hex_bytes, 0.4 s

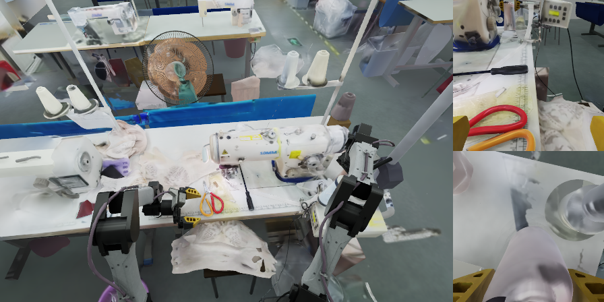R 488 766 521, 34 93 16, 33 4 -94, 50. L -123 788 382, 99 13 7, 7 0 -100, 90. Camera 871, -1 77 64, 100 2 0

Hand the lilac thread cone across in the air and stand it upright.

7257F67BD7C37B5900A108008008008008008000C1
